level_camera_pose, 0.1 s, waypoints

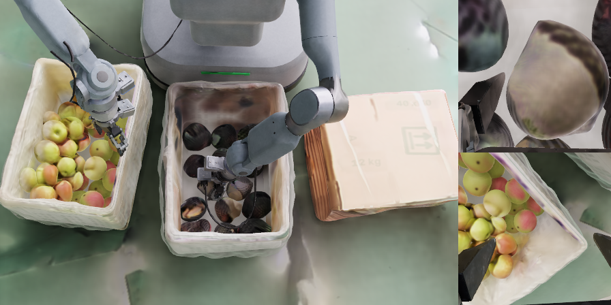R -299 1520 573, -5 98 -20, 68 -11 -72, 94. L -34 1884 555, -35 94 -4, -2 4 100, 78. Camera 1924, 2 94 34, 100 -2 0
R425880393495598480568489428094 L492971389465594496498504600078

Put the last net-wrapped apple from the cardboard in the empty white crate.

R425880393495598481568489428093 L491971389465594497498503600078
